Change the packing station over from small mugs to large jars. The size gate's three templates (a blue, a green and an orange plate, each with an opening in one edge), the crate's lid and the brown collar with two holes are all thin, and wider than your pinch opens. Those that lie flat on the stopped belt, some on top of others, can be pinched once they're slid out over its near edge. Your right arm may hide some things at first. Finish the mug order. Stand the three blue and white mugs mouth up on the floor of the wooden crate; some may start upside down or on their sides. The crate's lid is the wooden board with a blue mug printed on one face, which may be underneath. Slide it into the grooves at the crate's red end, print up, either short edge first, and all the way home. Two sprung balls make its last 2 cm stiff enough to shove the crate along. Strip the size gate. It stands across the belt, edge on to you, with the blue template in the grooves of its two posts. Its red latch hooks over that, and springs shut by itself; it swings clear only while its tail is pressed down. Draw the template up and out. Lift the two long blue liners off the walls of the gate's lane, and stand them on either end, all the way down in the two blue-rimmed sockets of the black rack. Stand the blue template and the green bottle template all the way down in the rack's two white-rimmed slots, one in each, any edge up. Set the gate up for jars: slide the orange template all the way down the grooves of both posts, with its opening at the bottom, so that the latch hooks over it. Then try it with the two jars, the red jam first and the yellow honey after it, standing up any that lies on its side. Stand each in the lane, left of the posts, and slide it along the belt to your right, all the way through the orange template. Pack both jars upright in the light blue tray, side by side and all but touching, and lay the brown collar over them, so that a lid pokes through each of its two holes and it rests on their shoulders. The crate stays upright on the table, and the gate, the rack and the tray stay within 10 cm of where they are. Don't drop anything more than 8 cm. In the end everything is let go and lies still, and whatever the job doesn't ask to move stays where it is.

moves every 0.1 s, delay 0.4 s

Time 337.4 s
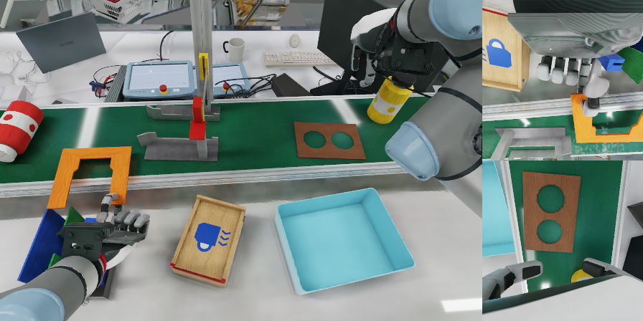C556 R576606387500600500493500600043 L434654322496489599492599511002

L511492483502509506500
L505496492501504503500
L502498497
L501499499
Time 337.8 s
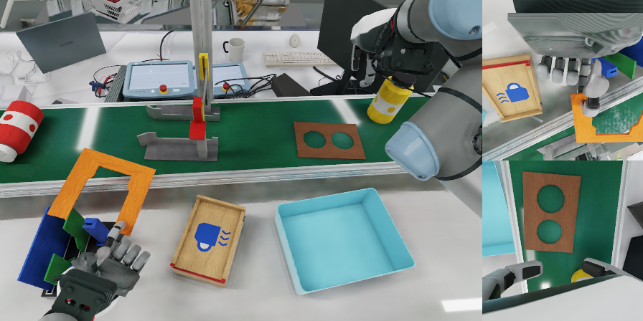C556 R576606387500600500493500600043 L442649306523486596477595520002

hold
hold
hold
L501500501500501500500
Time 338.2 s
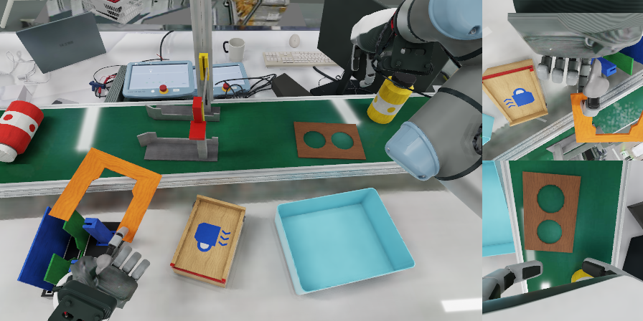C556 R576606387500600500493500600043 L444647303529486595474594522002

L505501501500502500500
L510503502499505501500
L516505502498508502500
L523507503497511504500
L531508503497514505500
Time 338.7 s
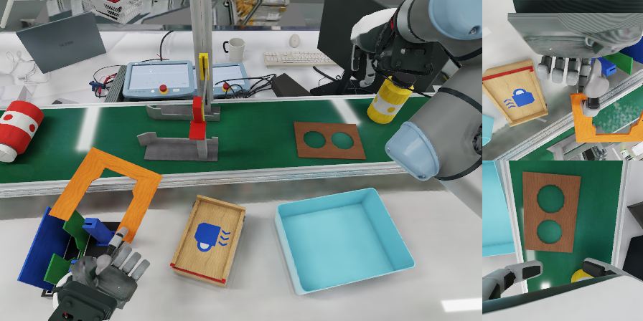C556 R576606387500600500493500600043 L445647303529486594474594523002

L538509504497518505500
L545508503498521506500
L550507503499524506500
L555504502500527506500
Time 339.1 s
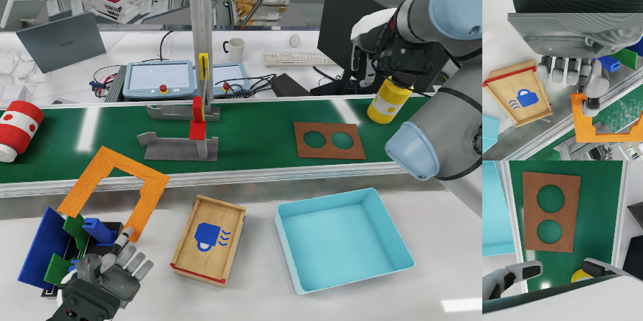C556 R576606387500600500493500600043 L448648304535487593473594523002

L559501501501530506500
L562498499503532506500
L564494498505534506500
L564490496507535506500
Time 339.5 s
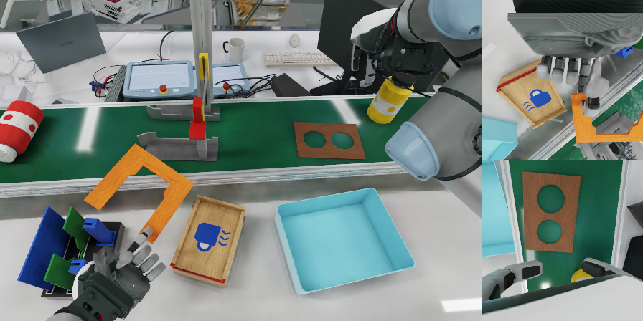C556 R576606387500600500493500600043 L460650304553492584473593526002

L562486494509536506500
L560483492511536506500
L556481491512535506500
L551480490514534506500
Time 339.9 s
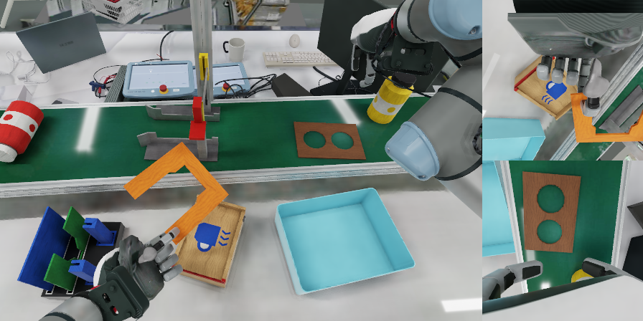C556 R576606387500600500493500600043 L473649304571493570476591534002

L546479489515533506500
L540479489516531505500
L535480489516528505500
L529482490515525504500
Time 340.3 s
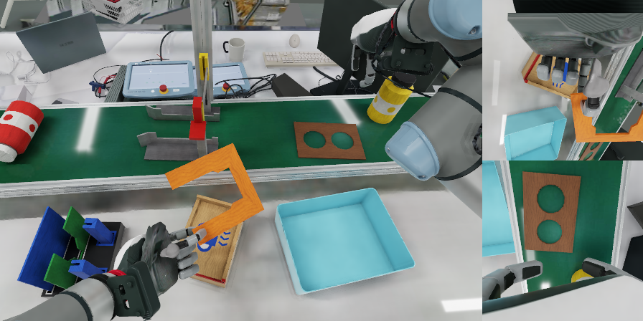C556 R576606387500600500493500600043 L488646302589492545484587547002

L523485491513521503500
L518488493511516503500
L512491495508512502500
L508495497505507501500
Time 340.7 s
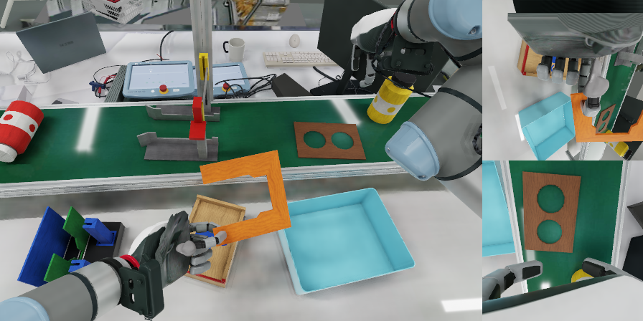C556 R576606387500600500493500600043 L498641299598492519495579561002

L504497499503504501500
L502499500
hold
hold
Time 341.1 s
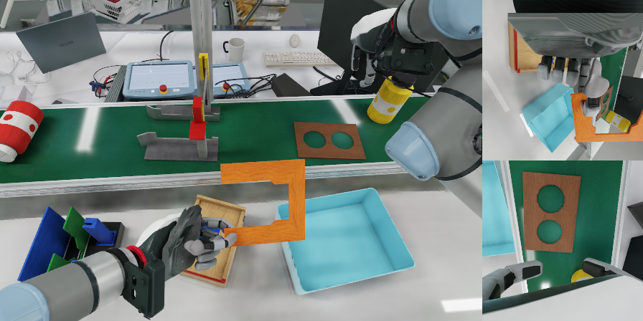C556 R576606387500600500493500600043 L503637297600494503503573568002

hold
hold
R498503498499500502500
R491512490497501507500
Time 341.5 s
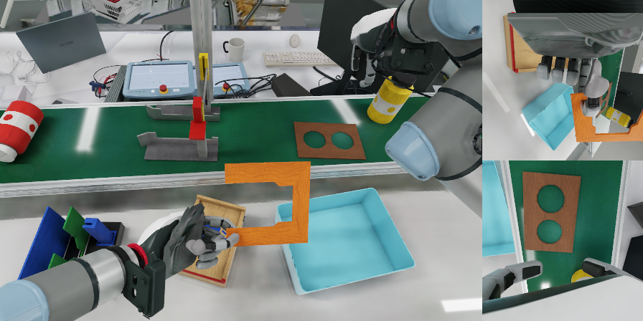C556 R576606387500600500493500600043 L503637297600494501504572570002

R481524478493502515500
R470537461488503524500
R458547443482504532500
R449551424476506539500
R444549407470509543500
R443541392464511545500
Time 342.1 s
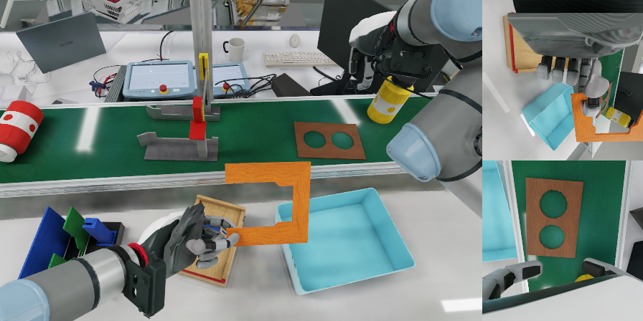C556 R574608385494600498494502600043 L503637297600494500504571570002

R456528413471509535500
R460519406468510534500
R464510402466511532500
R468503395462513531500
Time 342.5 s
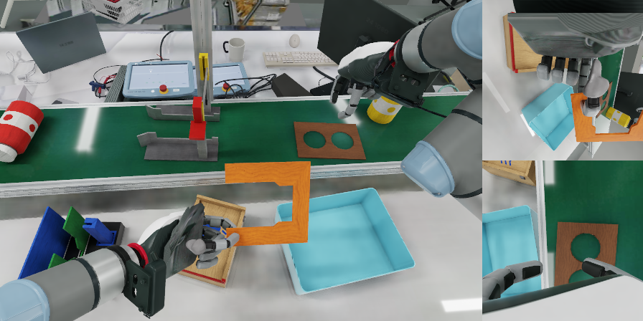C556 R562620369464592482496518598043 L503637297600494501504572570002

R472496393460513529500
R479490400461512525500
R485487415466510520500
R491488436474508514500
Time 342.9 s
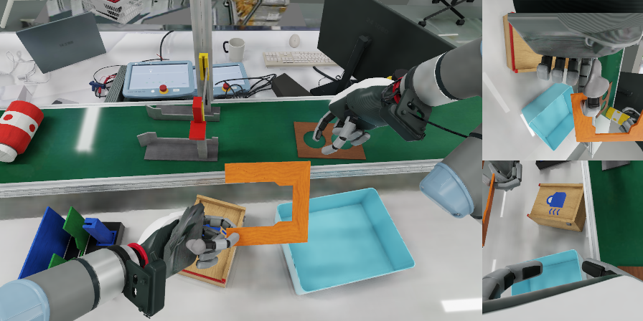C556 R551626346437569465495542591043 L503637297600494501504572570002

R495492458483505508500
R498495475490503505500
R499498487495501502500
R499499493
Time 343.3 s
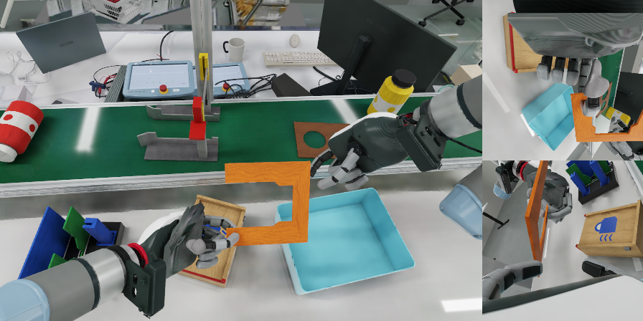C556 R545624323420540455491566574043 L503637297600494501504572570002

R499500496
R499500497
hold
hold
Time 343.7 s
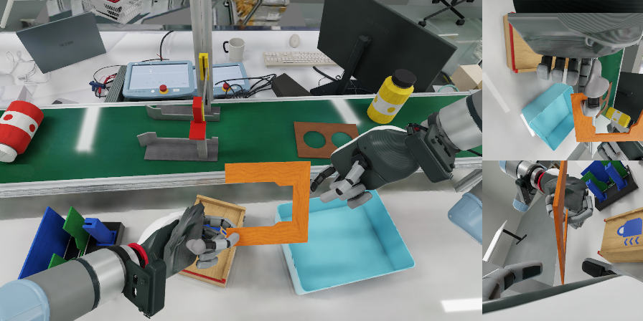C556 R544623315417530454489573567043 L503637297600494501504572570002

hold
hold
hold
hold
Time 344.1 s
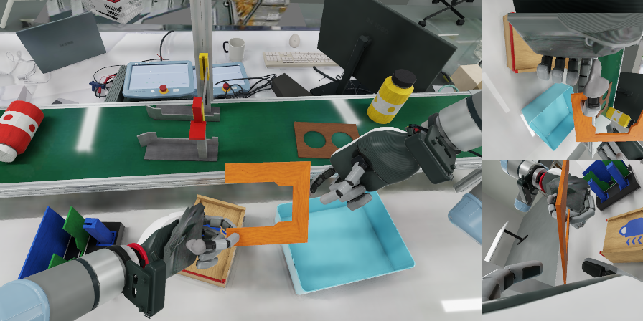C556 R544623314417530453489574566043 L503637297600494501504572570002

R496502499500501500485
R492503496500501500485
R488504495499501501493
R488504494
R487504494
R488504494
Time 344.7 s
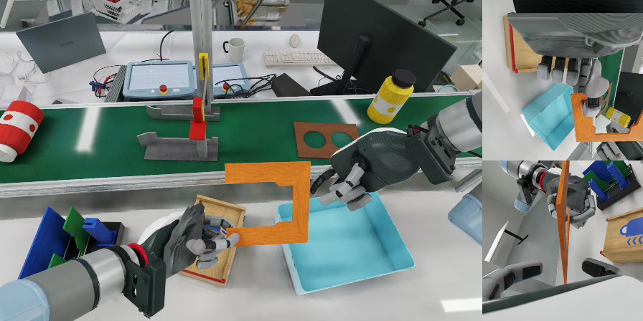C556 R544623314416529454489574566038 L503637297600494501504572570002

R488503494
R488503494
R489503495
R490502495
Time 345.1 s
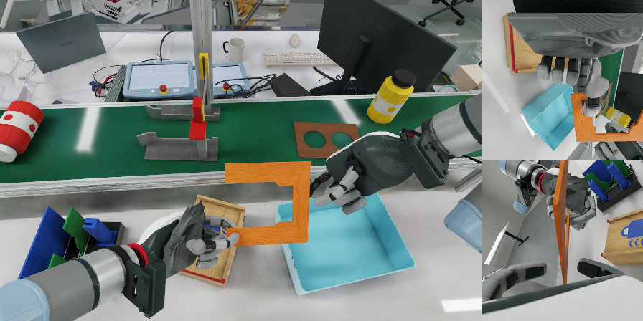C556 R541624313416529454489575566033 L503637297600494501504572570002

R491502496
R492501496
R494501497
R494501497
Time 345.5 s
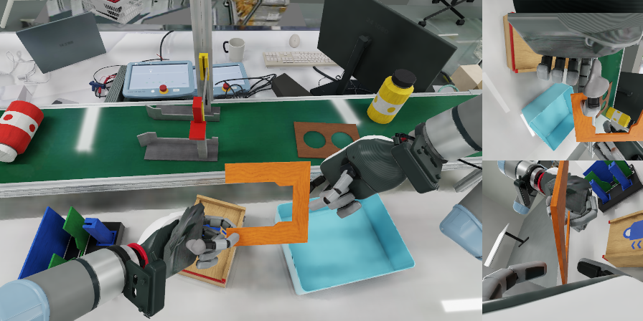C556 R538625311416528454489575566033 L503637297600494501504572570002

R494501498
R494501498
R495501498
R495501498
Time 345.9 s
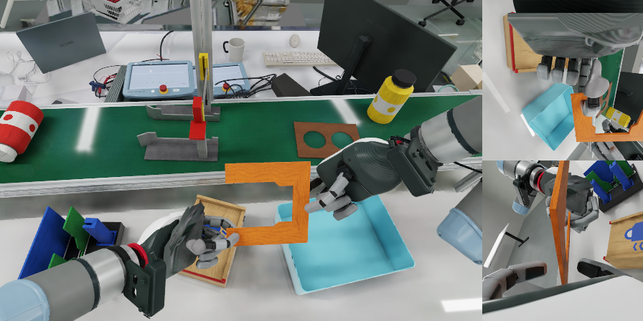C556 R537626310416528454489575566033 L503637297600494501504572570002

R495501498
R496500498
R496500498
R496500498
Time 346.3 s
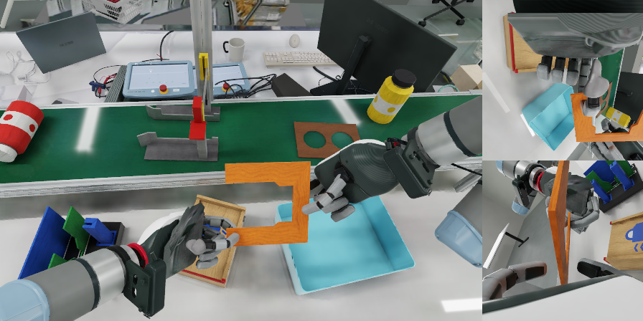C556 R536626310416528454489575566033 L503637297600494501504572570002

R496500499
R495501499
R495501499
R496500499
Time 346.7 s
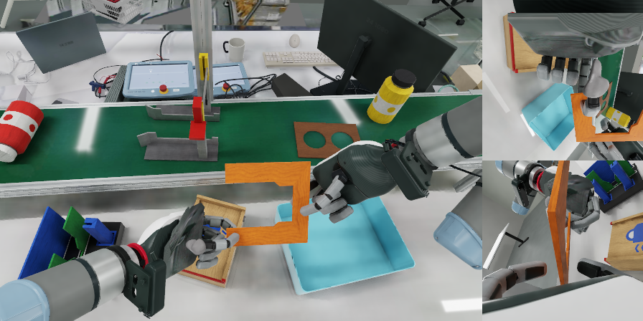C556 R535626309416528454489575566033 L503637297600494501504572570002

R498500500
R500499500
R500499501500500500470
R500499501500500500470
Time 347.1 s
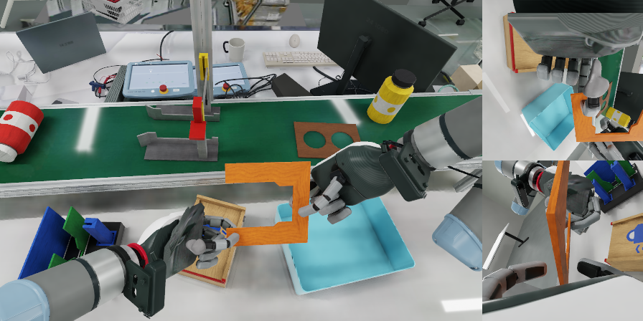C556 R534627309416528454489575566033 L503637297600494501504572570002

R500499501500500500491
hold
hold
hold
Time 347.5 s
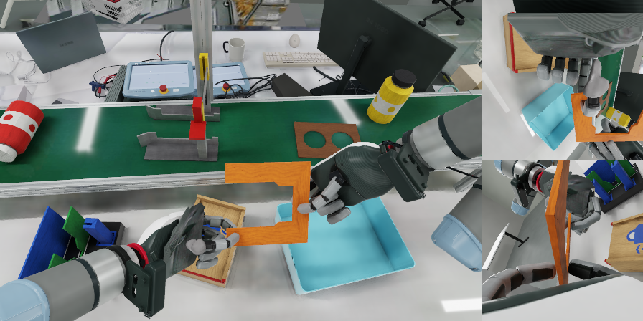C556 R534627309416528454489575566003 L503637297600494501504572570002

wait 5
L500500500500500500526
L500501500500500500526
L500500500500500500518
L500500500500500499506
hold
hold
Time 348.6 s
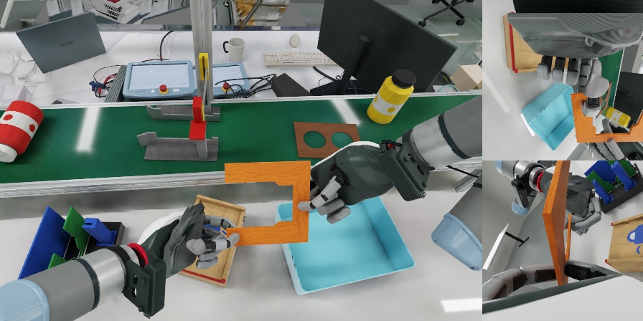C556 R534626309416528454489575566003 L503637297600494501504572570016

hold
L495501499
L491501499
L487501499
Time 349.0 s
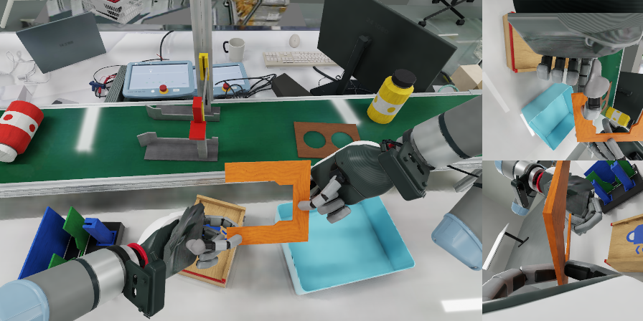C556 R534626309416528454489574566003 L503637297600494501504571570018

L488500500
L487499500
L487498500
L487498500
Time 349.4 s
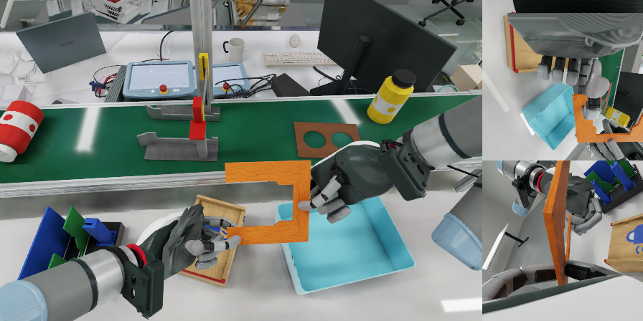C556 R534626309416528454489575566003 L502637297600493501504572570018

L488498500
L489498500
L490498500
L491498500
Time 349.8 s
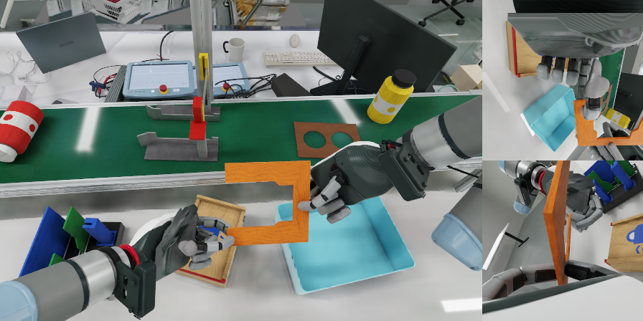C556 R534626309416528454489575566003 L499638297600493501504572570018

L491498500
L492498500
L494498501
L495498501
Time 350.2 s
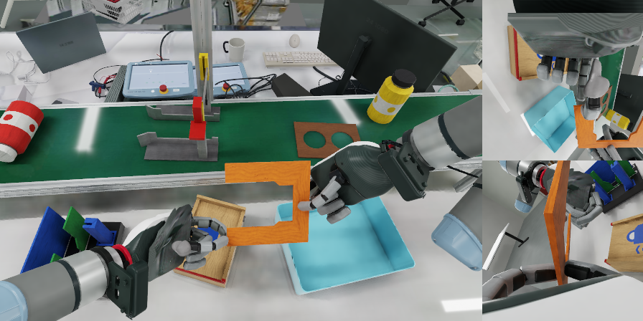C556 R534626309416528454489575566003 L497638297600493501504572570018

L495498501
L495498500
L495498500
L496498500
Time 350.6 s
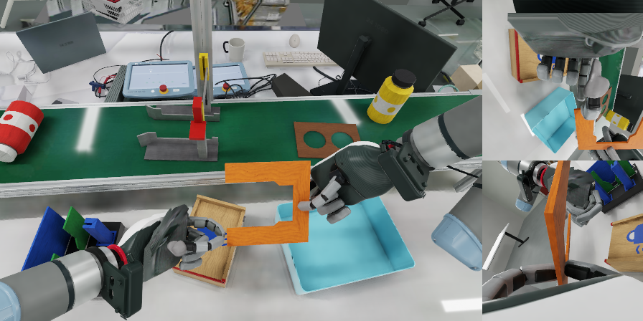C556 R534626309416528454489575566003 L495638297600493501504572570018

L496498500
L496498500
L496498500
L496497500
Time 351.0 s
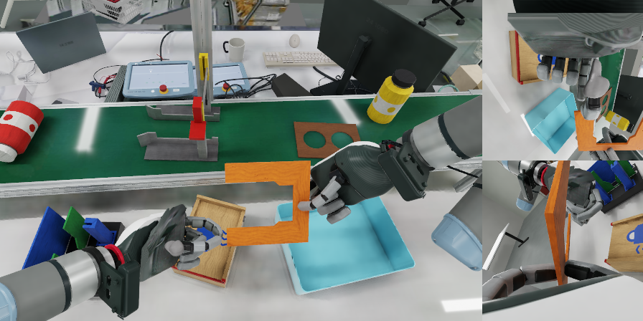C556 R534626309416528454489575566003 L493638297600493501504572570018

L496497500
L496497500
L496498500
L496498500
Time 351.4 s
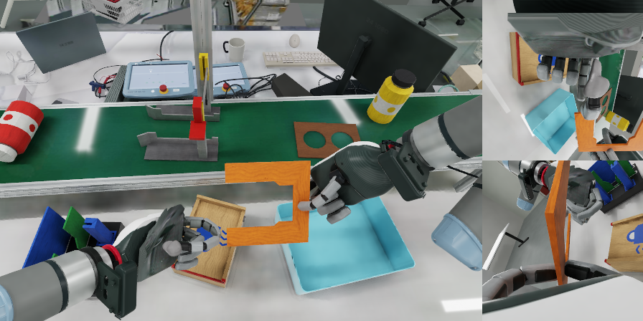C556 R534626309416528454489575566003 L492638297600493501504572570018

L497498501500500500478
L498498501500500500478
L499498501500500500492
L500498500
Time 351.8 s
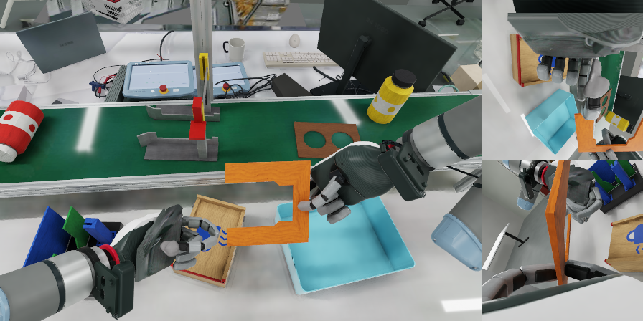C556 R534626309416528454489575566003 L491638297600493501504572570018

L500498500
L500498500
hold
hold
